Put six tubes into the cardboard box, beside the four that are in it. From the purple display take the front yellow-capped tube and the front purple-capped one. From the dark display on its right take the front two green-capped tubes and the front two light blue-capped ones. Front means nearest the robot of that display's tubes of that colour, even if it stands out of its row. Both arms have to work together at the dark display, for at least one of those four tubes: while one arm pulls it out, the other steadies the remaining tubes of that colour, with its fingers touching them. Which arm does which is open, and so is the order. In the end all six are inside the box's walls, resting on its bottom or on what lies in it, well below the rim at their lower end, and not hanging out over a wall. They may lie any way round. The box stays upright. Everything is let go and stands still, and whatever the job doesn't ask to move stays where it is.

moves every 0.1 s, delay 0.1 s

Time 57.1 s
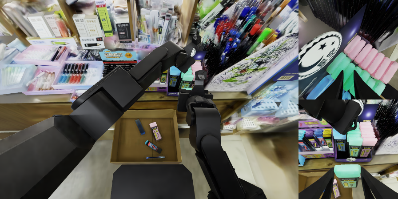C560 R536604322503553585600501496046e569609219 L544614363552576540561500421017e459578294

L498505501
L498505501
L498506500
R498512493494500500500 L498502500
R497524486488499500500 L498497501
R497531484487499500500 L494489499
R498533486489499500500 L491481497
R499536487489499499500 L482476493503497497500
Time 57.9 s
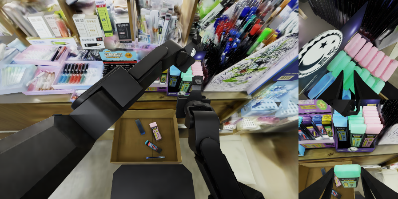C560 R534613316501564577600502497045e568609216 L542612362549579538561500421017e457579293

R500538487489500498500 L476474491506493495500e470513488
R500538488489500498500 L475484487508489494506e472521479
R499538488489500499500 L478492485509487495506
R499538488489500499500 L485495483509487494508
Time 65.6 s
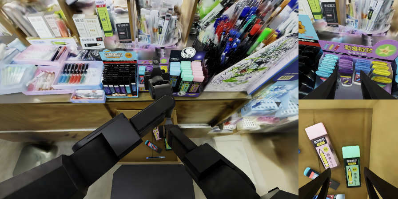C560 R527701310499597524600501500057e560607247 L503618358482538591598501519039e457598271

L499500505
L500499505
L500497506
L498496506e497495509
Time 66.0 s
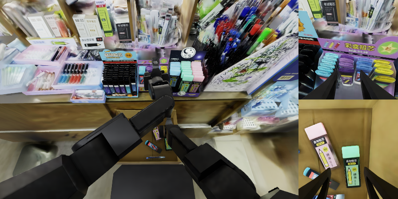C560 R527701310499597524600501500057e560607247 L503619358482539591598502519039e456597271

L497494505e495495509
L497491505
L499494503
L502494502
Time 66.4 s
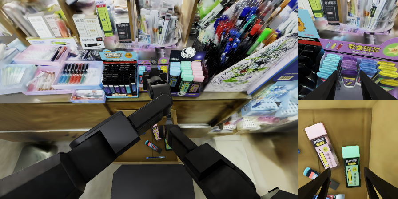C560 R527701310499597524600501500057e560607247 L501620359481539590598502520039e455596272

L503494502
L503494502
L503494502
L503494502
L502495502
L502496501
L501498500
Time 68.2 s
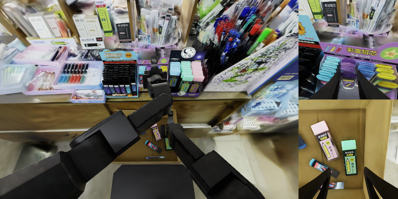C560 R528688307500597524600501499057e566608238 L502618360482538591598501519029e455596273

R500476495504499500500 L500494500500499500495e497495508
R502476496505500500500 L501482501500500500495e493491514
R502475497505500501500 L501471502501502500505
R503475497505499501500 L496462503503501500500
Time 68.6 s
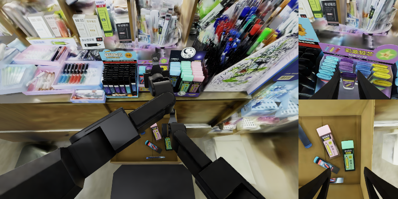C560 R529679306500596529600501499057e570608233 L503612360482540590598501520029e454593277

R505475498506499500500 L496463502
R505475498506500500500 L502466492
R504476497506500501500 L504469481
R504476497506499501500 L507485470499502500500e498506493
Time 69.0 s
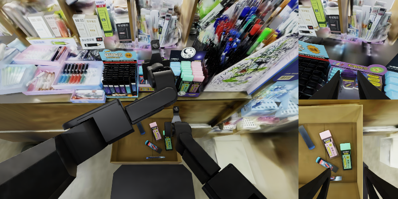C560 R532669307499593536600501500057e574608228 L503599356481539590598500521029e451589282

R505476497506500500500 L507494467498502500500e501516481
R506475497506500500500 L505509461493499496500
R504475497505499501500 L507512459493500497500
R506475497506500500500 L504508462494502498500e502527460
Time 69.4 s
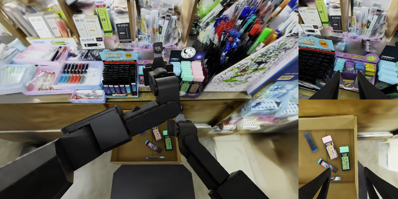C560 R534660307499590543600501500057e578607224 L503596344480542589598502521029e450593277

R506476498506500500500 L497510461493503498500e499530451
R504476497506500501500 L486518459489501494500
R506475499506500500500 L482511466492502496500
R506475500506501500500 L473511473494501499500e478515462
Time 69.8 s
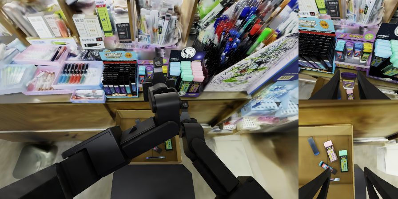C560 R537651307499587550600501500057e581606222 L502600329487551585599500515029e448601263

R505475502507501500500 L473517473493501499500e479515456
R504476502507501500500 L475528470489500497500
R506477502507502500500 L474528477490501498500
R505477505508502500500 L471527484491501500500
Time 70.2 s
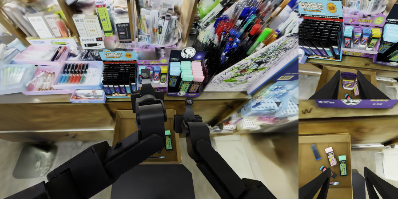C560 R538642309500582558600501499057e582606220 L494607321491560579599500512029e440604252

R505477507508502499500 L473530484491501500500e477503471
R504477508508503499500 L474533484491500500500e480503469
R503477510508503500500 L475534482490499499500
R501477512509503500500 L474532485491500501500
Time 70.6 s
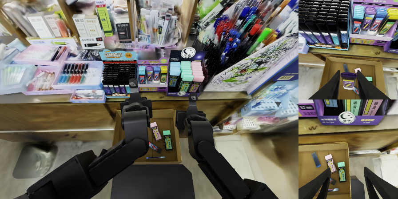C560 R540634312503575566600499496057e583606220 L486619315494570571600499509029e430604245

R501476515510504500500 L472531486491500501500
R499476517510504501500 L474533484490501500500
R496476518510504501500 L473532484491500501500
R495477518509505501500 L474533486490500501500
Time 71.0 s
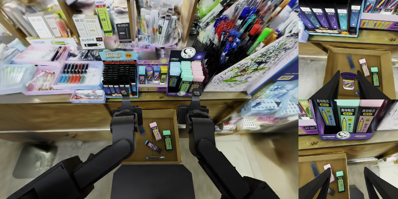C560 R541626318508566575600497492057e581606222 L478630311496577563600500507029e422602240

R495478518509505501500 L477537486489500500500
R495479519509504501500 L475539488489500502500e489498483
R496481518509504501500 L475543486487500503500
R498483519509505500500 L477544487487499502500
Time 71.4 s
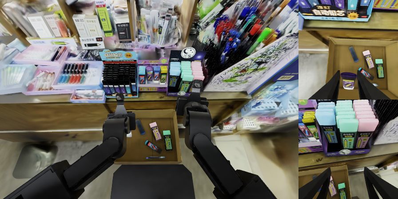C560 R540617325511555583599499487057e577607227 L473641308500586552600498504029e418601236

R498487519508505500500 L478544489487500503500
R498491521507504500500 L479545490486499503500
R499493523506504500500 L481545493487499503500
R500498514503503500500 L484529496492499503500
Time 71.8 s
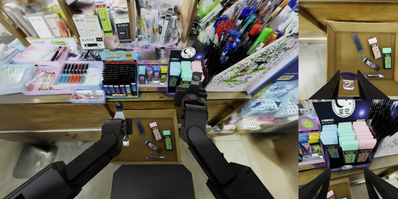C560 R540611333516545588599499483057e574608231 L469657304500593536600499502029e416600236

R499500513502502501500 L488524499493499502500
R499501513503502501500 L492524501493500500500
R499501515503502501500 L488527501492499502500
R498501510 L492518500495498501500
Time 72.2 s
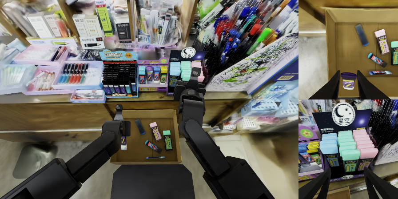C560 R539610338517540590598500482057e573608235 L465665303499596527600501501029e416600237

R499503507 L496514500496499500500
R498503508500502501500 L499514499495499499500
R498501509 L497515500495499500500
R498502508501501501500 L498513501496499500500
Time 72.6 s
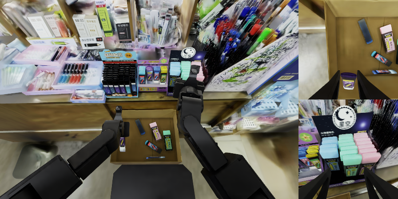C560 R539610341518539590598500481057e572608237 L465670303499597523600501500029e417600239

R499502506 L498511500497499500500
R499504505 L498511499497499500500
R499502506501502501500 L498511499496499500500
R499501507 L499511500496499500500
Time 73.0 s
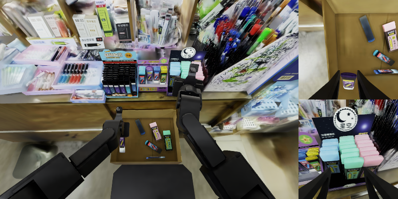C560 R539610343518537591598499481057e571608238 L464673303499598519600501500029e418600240

R498503504 L500508501
R499502502 L500505499
R499502501 L500504499
R499502501 L501504499
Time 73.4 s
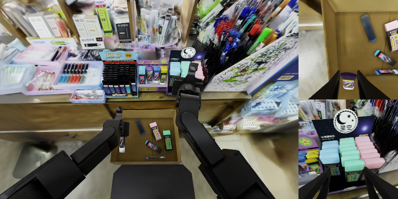C560 R539610344518537591598500480057e570608239 L464674303499598518600501499029e418600241

R498502500 L500503499e505503496
L501503499
L500503498
L499504496
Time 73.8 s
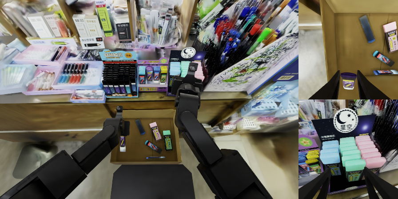C560 R539611344519537591598501480057e569608239 L464674304500598517600500500029e419600241

L498503497
L499501498
hold
L500501498
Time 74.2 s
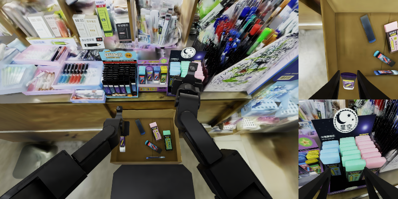C560 R539611344519537591598501480057e569608239 L464674304499598517600501501029e419601241

L501501498
L501501498
L501501498
hold
hold
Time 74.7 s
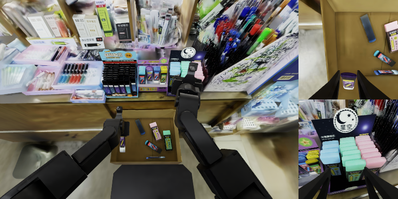C560 R539611344519537591598501480057e569608239 L464674304499599517600501501029e420601241

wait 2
R500503500 L501514501499500500500
R499505501 L501529502497500500500
R499508500 L499538501494500501500
R498509500 L496537505495500501500
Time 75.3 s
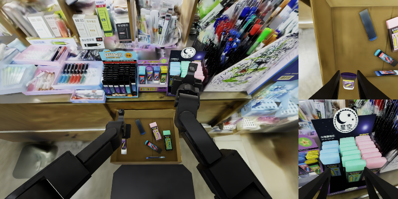C560 R539612344519537591598501480057e569608239 L465684301500599513600500499029e423602242

R499509500 L495534512496499501500
R500510500 L495532510496499502500
R500508500 L495521506497499502500
R500506500 L494517505497499501500
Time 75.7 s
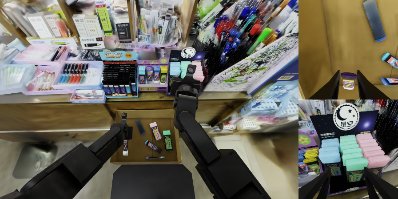C560 R539614345519537591598501479057e568608239 L465696302499600508600501498029e430603248

R500504500 L495517507
R500504500 L496516509
R500503500 L498511508
R500503501e505499503 L497508507
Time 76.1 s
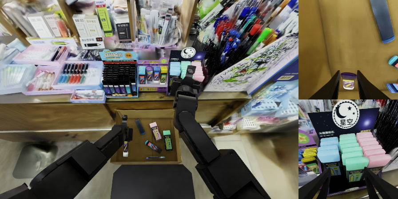C560 R539615345519537591598500479057e568608239 L465703302500600507600500497029e434603251

R501502502e506499504 L496506508
R501500503 L497505509
R500498504 L499505510
R500498503 L499502510
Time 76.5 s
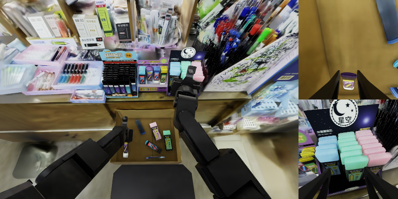C560 R539616346520538590598502478057e568608240 L464706302499600507600501497029e436603253

R502499503 L499500508499499500514
R503499503 L499498508500499500514
R505499503 L498497509501499500510
R507499503 L499496510
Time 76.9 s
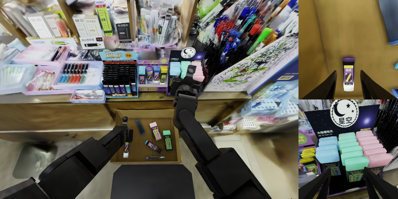C560 R539616346519538591598503479057e568608240 L464707302499600506600501497041e437603255

R507499502 L499496510
R506498502 L499497509
R504498502 L499498505
R504498502
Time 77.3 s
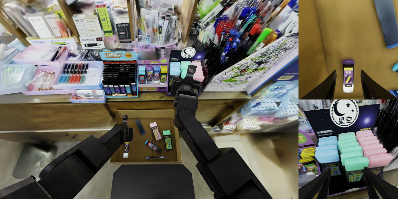C560 R539616346519538590598502479057e569608240 L465706305500600507600501498042e437602256

R504498502
R504498502
R503499502
hold
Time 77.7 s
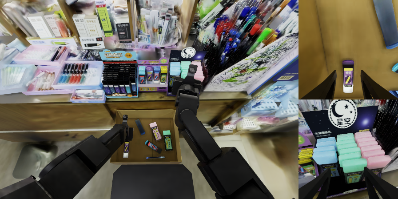C560 R541616346519538591598501479057e570607241 L465706305500600507600500498042e437602256

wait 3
R500500502
R500500504
R503501504
R506502501
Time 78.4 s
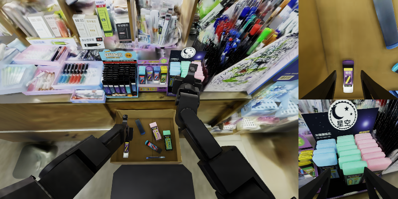C560 R540615348518537591598502480057e571607241 L465706305500600507600500498042e437602256

R509502499
R509502498
R506501498
R504501498
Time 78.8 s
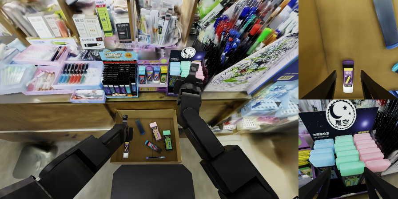C560 R542616348518538591598500480057e572607242 L465706305500600507600500498042e437602256

R502501498
R502501498
R502501498
R501501498
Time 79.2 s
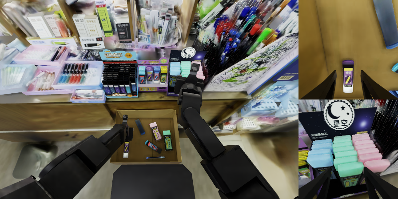C560 R543616348519538591598501480057e572607241 L465706305500600507600500498042e437602256

hold
hold
hold
hold
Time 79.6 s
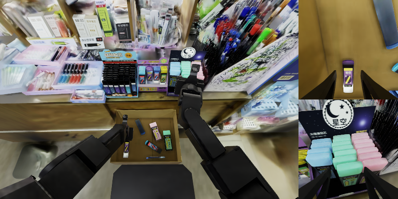C560 R543616347519538591598501480057e572607241 L465706305500600507600500498042e437602256

hold
hold
R501500500 L500488500
R502500500 L500475499
L500467502
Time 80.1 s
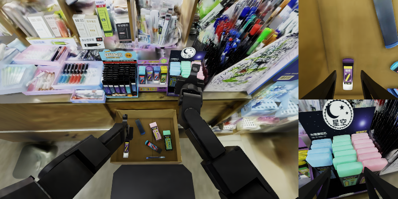C560 R543616348519538591598501480057e572607241 L465701305500600505600500500042e435602254

L499467499
L502467500503502500500
R502501501 L504466502504502499500
R501501501500499499495 L505466500505502499500
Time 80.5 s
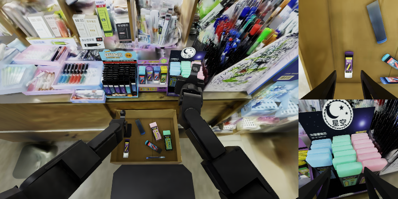C560 R543616348519538591598501480057e573607241 L465689305500600506600500500042e427602248

R501500501500499499495 L502467499507502500500
R501501501500500500491 L504468497508502500500
R499500501500500500491 L504468497509502500500
R499500501500500500491 L506467498510502499500
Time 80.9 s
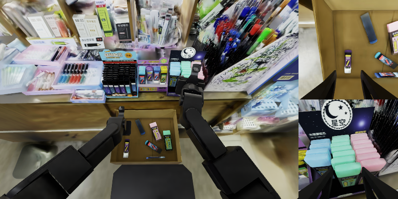C560 R544616348518537591598501480046e573607241 L465676306499599517600501500042e422601243

R499500501500500500491 L505467498511501499500e492501479
R499496501500500500495 L505467497511501499500e493501479
R499493500500500500495 L505468496510500499500
R499481501500500500495 L502465500511500500500
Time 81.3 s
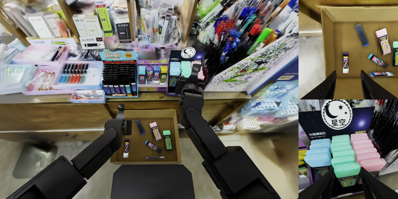C560 R544616347518539590598500480046e573607241 L468664305500595531600501500042e419601236

R498469502501500500506 L502465500512500500500
R498457504504499500500 L504467498511501499500
R499454504504499500500 L506468497510501499500
R495464489502499500500 L505467501511501500500
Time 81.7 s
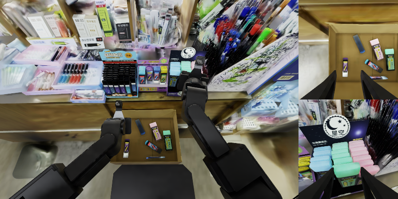C560 R545605347519540589598500479046e574606243 L468651307499589545600501501042e417601233

R492472477501499501500 L508468502511501500500
R489488467496497502500 L508470504510501500500
R489501462492497502500 L511471505509501499500
R490505463493497501500 L511470510510500500500e508504500
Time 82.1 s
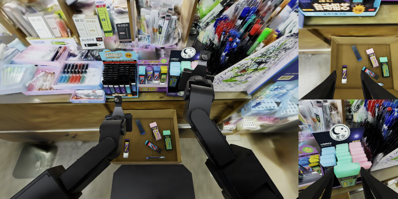C560 R543600336518547587598500479046e575607240 L471639310498582557600501501042e418601232

R489505464494496502500 L514471513510501499500e511505503
R490511466492495502500 L518472516509500498500
R491516468492495501500 L516472518509500499500
R493522473492496501500e499502475 L518470523510500498500
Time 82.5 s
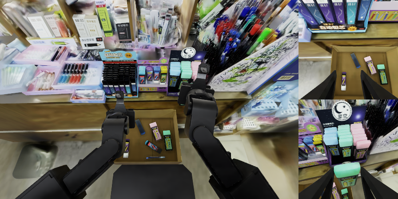C560 R539605324513556582599501484046e575608231 L474630314498576565600502501042e421602234

R492527475490497501500e498501476 L518470523510500499500
R494532479489498502500 L520473522509501499500
R494532484490498502500 L519474523508501499500
R495535484490498501500 L517475524508500499500
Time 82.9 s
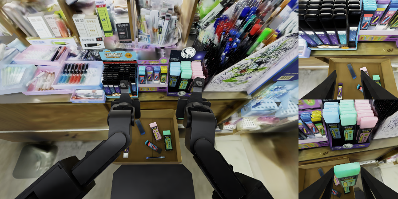C560 R537615315508566574599501488046e576608223 L480620322498567574600501502042e426603240

R495539482488498501500 L518477524508500500500
R497540483488498500500 L519481523508500501500
R497539485489497500500 L521484523508500500500
R498540485489498499500 L522487523508500500500
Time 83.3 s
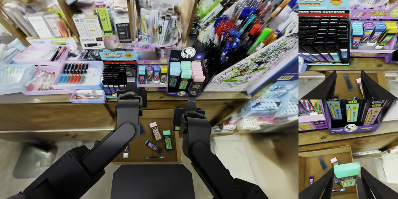C560 R534628310504577564600503491046e576608220 L487612331499559581600500502042e433604247

R499540485489498499500 L524489523507500501500
R497541487488498500500 L525493522507500501500
R498541489489498499500 L527495523507500501500e529501513
R497541491489499499500e491502499 L527500521505500501500e530501511
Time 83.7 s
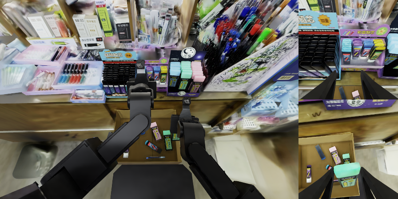C560 R533643305501585553600502494046e576608219 L496608339499550586600500502042e442604253

R495540493489499499500e489503502 L527501521506499501500
R491540494489500501500 L525501522506499501500
R488538497490498501500 L526503522505500501500
R493522502494499500500 L516503514
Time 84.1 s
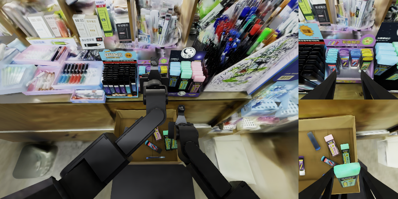C560 R531658301501592540600500497046e574608220 L506608347499541591600500501042e451604257

R494519503495500500500 L514503512501499501500
R491521501495500501500 L515503513502499501500e511494516
R490524500494500501500 L519502514502500500500e513492519
R493515500496500501500 L514498509503501501500
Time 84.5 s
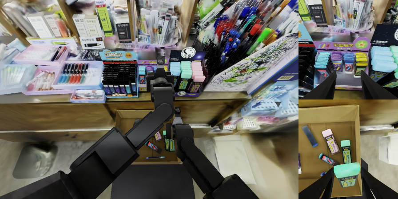C560 R530666301501594533600500497046e572608223 L511609351498539592600500502042e457603260

R494511501497500501500 L510503505
R493510502497500501500 L511505505
R492511503497500501500 L512504506e506494512
R491509503 L510500507e504493514
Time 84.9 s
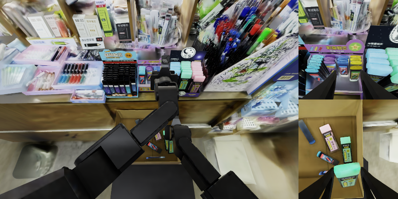C560 R530670301501595530600500498046e571609225 L514612352497540591600499504042e459601263

R493508502498500501500 L509496508502502502500
R493508501497499501500 L507501505
R493508502 L508502504
R492507502498500501500 L510501504501500501500
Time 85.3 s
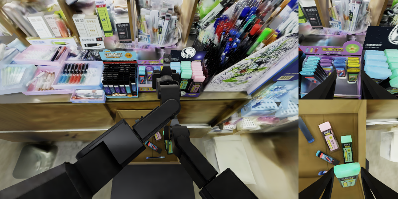C560 R530673301501596528600499499046e570609226 L516612354497539592600500503042e460600266

R492505501 L508498504e504495510
R493501502 L505498503e501495510
R494499503 L503496504
R494499503 L499498503
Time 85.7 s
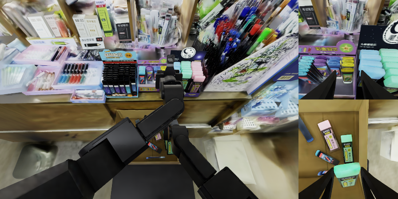C560 R529675301501596526600499499046e569609227 L518612354498539592600500502042e461599268

R494499503 L499499502
R494499503 L499499502
R495500502 L499499503
R497501501 L499499502
